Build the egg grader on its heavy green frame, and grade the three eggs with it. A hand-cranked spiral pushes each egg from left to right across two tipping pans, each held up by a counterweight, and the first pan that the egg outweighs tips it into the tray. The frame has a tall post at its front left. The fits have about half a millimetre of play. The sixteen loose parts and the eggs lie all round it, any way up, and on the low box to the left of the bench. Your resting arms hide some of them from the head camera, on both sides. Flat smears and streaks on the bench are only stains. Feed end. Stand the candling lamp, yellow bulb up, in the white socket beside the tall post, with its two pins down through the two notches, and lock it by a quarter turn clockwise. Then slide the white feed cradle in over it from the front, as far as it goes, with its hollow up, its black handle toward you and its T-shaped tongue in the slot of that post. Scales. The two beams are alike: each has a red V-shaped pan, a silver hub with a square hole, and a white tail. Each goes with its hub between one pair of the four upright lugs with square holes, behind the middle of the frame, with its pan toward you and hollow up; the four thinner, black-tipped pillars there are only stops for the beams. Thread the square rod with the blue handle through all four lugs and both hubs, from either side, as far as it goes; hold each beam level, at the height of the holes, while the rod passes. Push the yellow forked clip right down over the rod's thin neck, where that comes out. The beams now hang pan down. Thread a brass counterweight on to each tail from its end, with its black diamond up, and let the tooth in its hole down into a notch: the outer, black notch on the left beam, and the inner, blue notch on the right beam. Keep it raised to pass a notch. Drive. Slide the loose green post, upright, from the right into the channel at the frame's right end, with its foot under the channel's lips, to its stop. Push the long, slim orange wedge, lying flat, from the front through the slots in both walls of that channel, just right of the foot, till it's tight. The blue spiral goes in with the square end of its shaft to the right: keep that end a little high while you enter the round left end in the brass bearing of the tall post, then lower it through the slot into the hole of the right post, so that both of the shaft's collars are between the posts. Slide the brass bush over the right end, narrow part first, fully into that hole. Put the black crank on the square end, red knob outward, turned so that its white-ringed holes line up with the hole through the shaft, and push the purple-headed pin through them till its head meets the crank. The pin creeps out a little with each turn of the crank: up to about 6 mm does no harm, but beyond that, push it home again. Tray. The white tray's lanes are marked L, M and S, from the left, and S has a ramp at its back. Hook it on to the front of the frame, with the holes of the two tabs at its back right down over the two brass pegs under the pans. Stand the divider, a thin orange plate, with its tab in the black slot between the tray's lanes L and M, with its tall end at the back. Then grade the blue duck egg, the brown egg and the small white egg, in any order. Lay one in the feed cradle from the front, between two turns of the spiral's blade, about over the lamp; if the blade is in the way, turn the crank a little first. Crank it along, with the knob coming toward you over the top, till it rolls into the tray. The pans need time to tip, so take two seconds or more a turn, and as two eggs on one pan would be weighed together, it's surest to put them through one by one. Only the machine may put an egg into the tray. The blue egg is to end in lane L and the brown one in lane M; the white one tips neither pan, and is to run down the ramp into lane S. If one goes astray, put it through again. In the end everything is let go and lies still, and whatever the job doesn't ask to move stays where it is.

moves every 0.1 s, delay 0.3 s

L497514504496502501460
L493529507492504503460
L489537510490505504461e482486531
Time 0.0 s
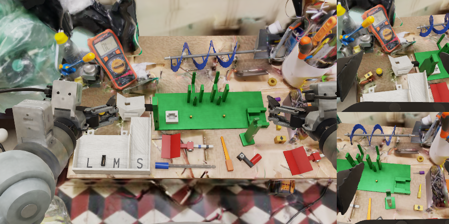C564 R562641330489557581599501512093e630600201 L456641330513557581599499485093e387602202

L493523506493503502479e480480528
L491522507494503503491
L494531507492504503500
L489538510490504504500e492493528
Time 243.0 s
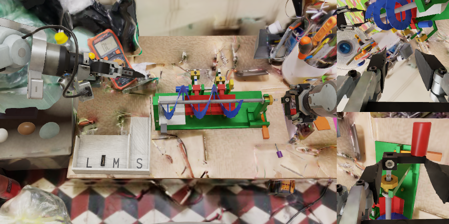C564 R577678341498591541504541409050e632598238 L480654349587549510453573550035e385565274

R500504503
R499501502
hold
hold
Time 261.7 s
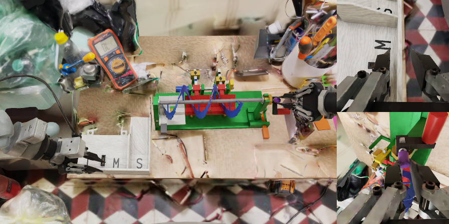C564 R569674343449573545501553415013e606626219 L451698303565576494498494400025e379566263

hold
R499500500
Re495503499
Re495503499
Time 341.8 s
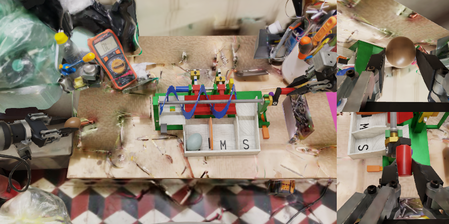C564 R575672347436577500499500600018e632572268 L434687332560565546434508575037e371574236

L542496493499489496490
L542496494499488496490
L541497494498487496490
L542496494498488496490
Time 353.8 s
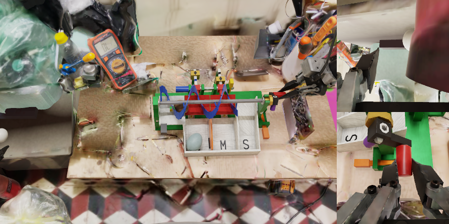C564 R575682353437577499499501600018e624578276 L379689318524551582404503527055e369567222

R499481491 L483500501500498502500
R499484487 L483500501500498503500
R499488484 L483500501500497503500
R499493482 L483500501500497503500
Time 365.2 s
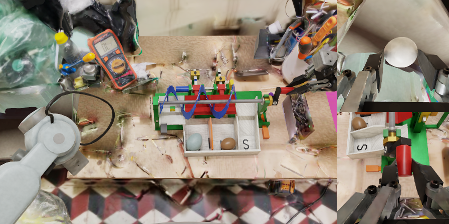C564 R575672348436577500499500600018e631573268 L412687327458581542429500429041e398618219

L528498501502506498490e500500501
L533496502504507498490
L541496501504508497490
L529498500502506498490
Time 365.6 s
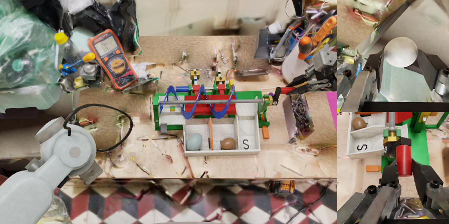C564 R575672348436577500499500600018e631573268 L425687327464580548423504436041e399619218

L527498501503506498490
L533497502504507498490
L541497500504508497490
L528498500502506498490
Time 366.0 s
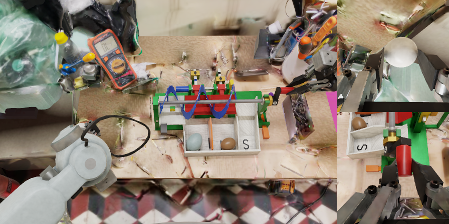C564 R575672348436577500499500600018e631573268 L437686328471578555418509444041e401620218

L527497500502506498490
L533496502504507498490
L541497500504508497490
L527497500502506498490
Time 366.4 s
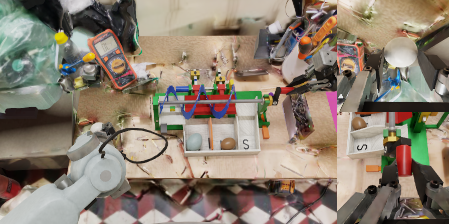C564 R575672348436577500499500600018e631573268 L449685328478577560413513452041e403622218

L527496501503506498490
L533496503504507498490e511507499
L536498500503507498490e512508499
L534499499503507498490
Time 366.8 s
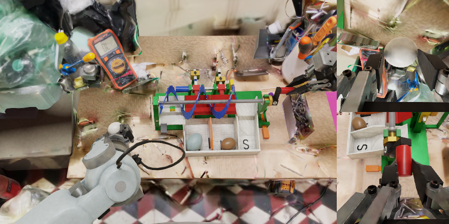C564 R575672348436577500499500600018e631573268 L461684328486574565409517461041e406624219

L536499500503508498490
L526499500502505498490
L523499501502505499490
L527498501503506499490
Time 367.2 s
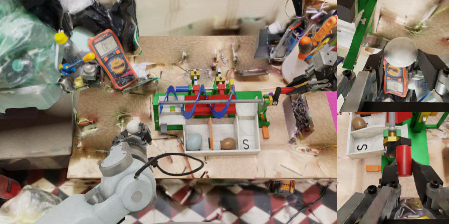C564 R575672348436577500499500600018e631573268 L476683328495572570406521472041e410626219

L521499500502505498490
L517499500501504499490
L517499501502504499490
L517499501502503499490
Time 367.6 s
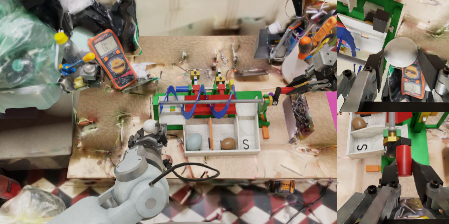C564 R575672348436577500499500600018e631573268 L486683328502569572405524479041e412628221

L512500500501502499490
L512499501501503499490
L512499501501503499490
L509499501
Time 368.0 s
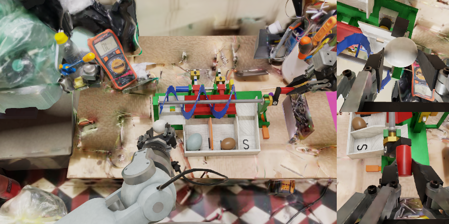C564 R575672348436577500499500600018e631573268 L491683328505568573405525483041e414628221

L508499500501502500490
L507499500
L508500500501502500490
L508499501
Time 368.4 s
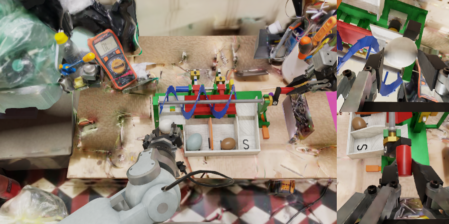C564 R575672348436577500499500600018e631573268 L495682328508567574404526487041e415629222

L506500501
L504499501
hold
hold
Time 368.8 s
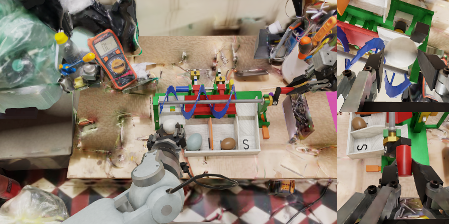C564 R575672348436577500499500600018e631573268 L498682328510566574404527489041e416630223

hold
L500501503
L500502505500501499490
L500503505
L497503506
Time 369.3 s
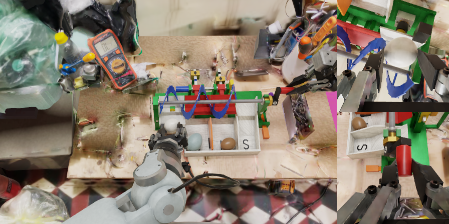C564 R575672348436577500499500600018e631573268 L499682329510566574404526489041e416630223

L498503507
L498502507
L499502507
L499503507
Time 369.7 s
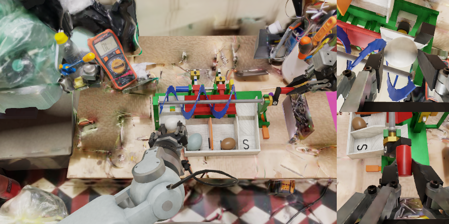C564 R575672348436577500499500600018e631573268 L499683331511566574404527490041e416630224

L499502506
L499502506
L500502507
L499502507
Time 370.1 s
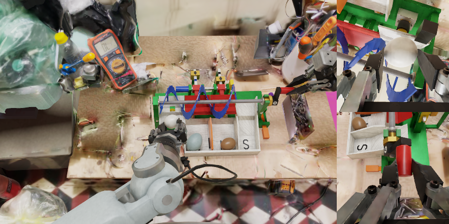C564 R575672348436577500499500600018e631573268 L498685333511567574404527490041e417630226

L499503507
L499503507
L499502506
L499502507
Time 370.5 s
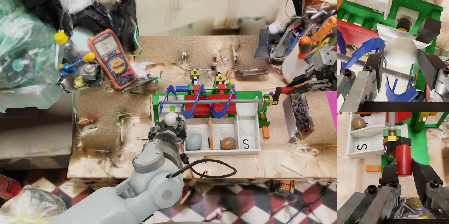C564 R575672348436577500499500600018e631573268 L499685335511566574404527490041e417630227

L500502508
L499501507
L499501506
L499501507
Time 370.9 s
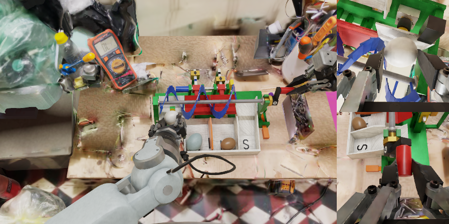C564 R575672348436577500499500600018e631573268 L499686337511566574404527490041e418631228

L499501507
L499501504
hold
hold
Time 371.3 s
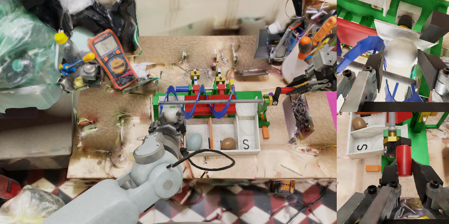C564 R575672348436577500499500600018e631573268 L498687340511566574404527490041e419631229

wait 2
L500499501501500500514
L500500501501500500509
L500500500500500500507
hold
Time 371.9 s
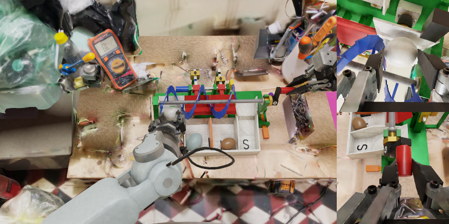C564 R575672348436577500499500600018e631573268 L498687340511566574404527490041e419631230

hold
hold
hold
hold
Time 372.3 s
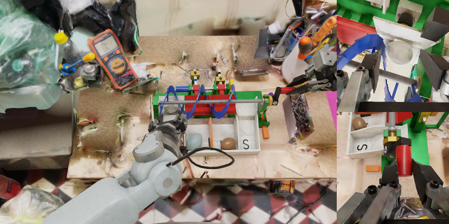C564 R575672348436577500499500600018e631573268 L498687340511566574404527490048e419631230

hold
hold
hold
L499491489
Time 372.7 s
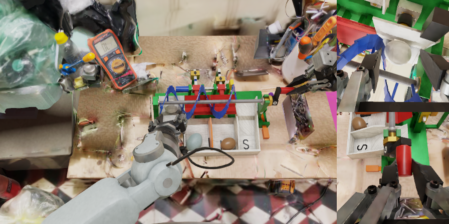C564 R575672348436577500499500600018e631573268 L498687340511566574404527490048e418630229

L497481479
L497476473
L498475474
R500499494 L489477480
R500498489 L479479488
R500500482 L471482496
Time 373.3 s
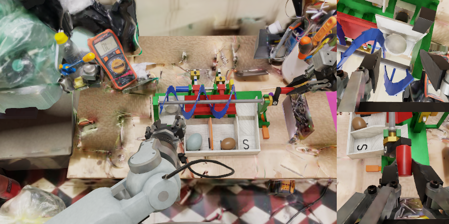C564 R575672348436577500499500600018e632572268 L496679331510566574404527489048e414628225

R500503478 L472484500
R500510478 L475486501
R500514482 L477488501
R500516489 L479490500
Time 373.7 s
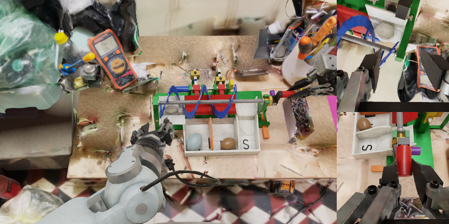C564 R575672342436577499499500600018e634572265 L487672328511566574404527490048e405623221

R500518493 L480490500
R500520500 L483491500
R500522505 L485492501
R501520511 L491495501
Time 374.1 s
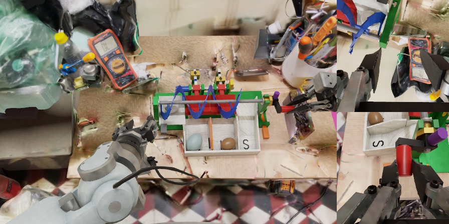C564 R575679336436577499499500600018e635573262 L478668328511567574404527490048e398617219

R501518515 L497498501
R501512519
R502508521
R502502523
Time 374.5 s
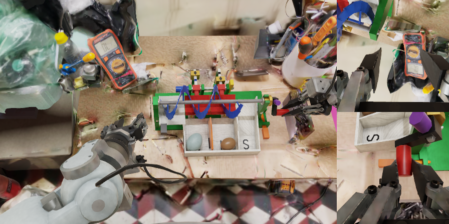C564 R575686339436577499499500600018e632577266 L474666328511566574404527490048e394614218

R502498524
R502490523
R502485522
R502478518
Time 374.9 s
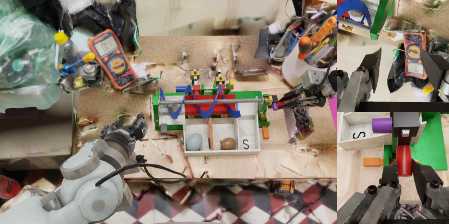C564 R575688347436577498498501600018e625580273 L474666328511566574404527490048e394614218

R501473515
R500471507
R500472499
R499476491
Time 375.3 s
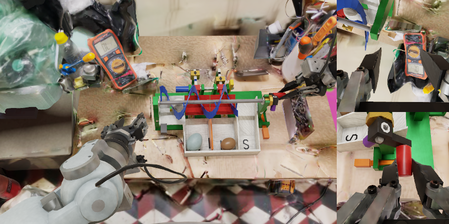C564 R575682353437577499499501600018e624579275 L474666328511566574404527490048e394614218

R499480486
R499486481
R499491477
R499499476
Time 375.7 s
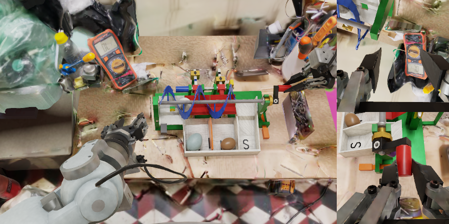C564 R576673350436577500500500600018e629574271 L474666328511566574404527490048e394614218

R499505476
R500512480
R500515483
R500517491
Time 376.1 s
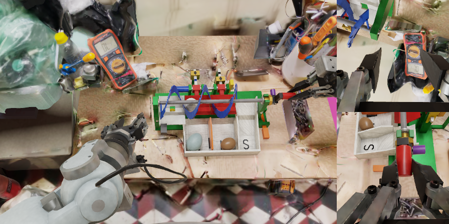C564 R575672342436577499499500600018e634571265 L474666328511566574404527490048e394614218

R500519496
R500521502
R501521507
R501519513
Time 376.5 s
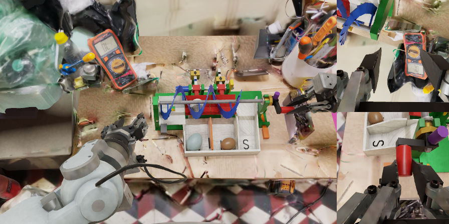C564 R575680336436577499499500600018e635573262 L474666328511566574404527490048e394614218

R501516517e484518514
R501511520e483516515
R501507522
R502500523
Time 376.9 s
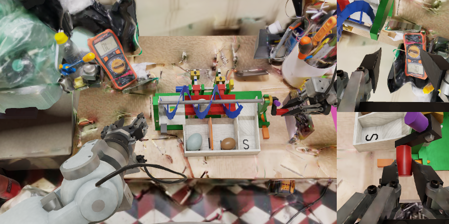C564 R575687340436577499499500600018e630578267 L474666328511566574404527490048e394614218

R502495523
R502488522
R502482521
R501476517
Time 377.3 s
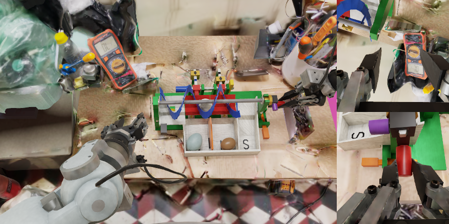C564 R575688348436577498498501600018e625581273 L474666328511566574404527490048e394614218

R501472513
R500472503
R500473496
R499478489
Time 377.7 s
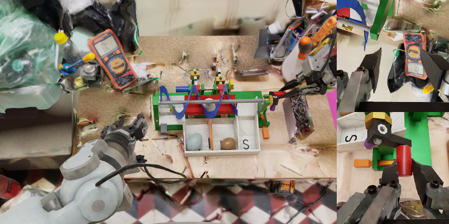C564 R575682353437577499499501600018e624579274 L474666328511566574404527490048e394614218

R499482483
R499488479
R499494476
R499502476
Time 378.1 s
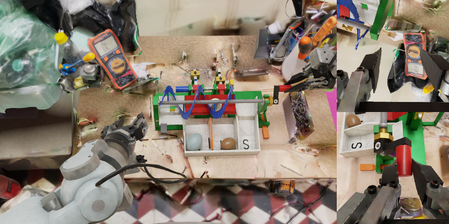C564 R576673350436577500500500600018e630575269 L474666328511566574404527490048e394614218

R500508477
R500513481
R500516486
R500518493
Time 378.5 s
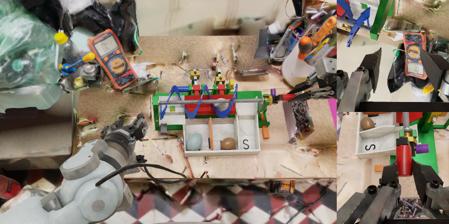C564 R575673340436577499499500600018e635572263 L474666328511566574404527490048e394614218

R500520498
R501521504
R501521509
R501518514
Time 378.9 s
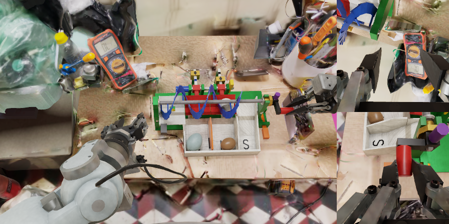C564 R575681336436577499499500600018e634575262 L474666328511566574404527490048e394614218

R501515518
R502509521
R502505522
R502498523
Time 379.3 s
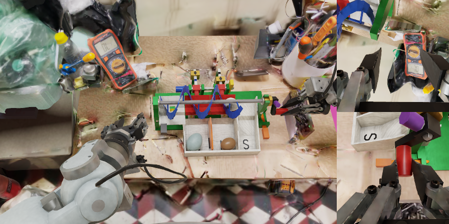C564 R575688341436577499499500600018e630579267 L474666328511566574404527490048e394614218

R502494522
R502494516
R502491513
R502488512
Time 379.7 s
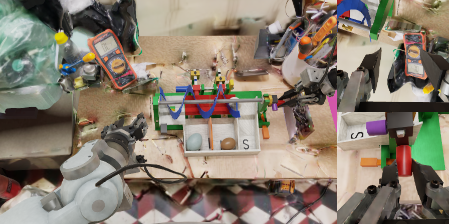C564 R575688348436577498498501600018e625582273 L474666328511566574404527490048e394614218

R501486513
R500487512
R500490509
R500489507
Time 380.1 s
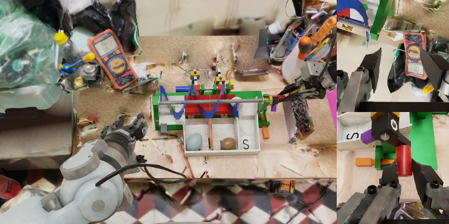C564 R575686351436577498498501600018e623581275 L474666328511566574404527490048e394614218

R500488506
R500487506
R499489504
R499492503
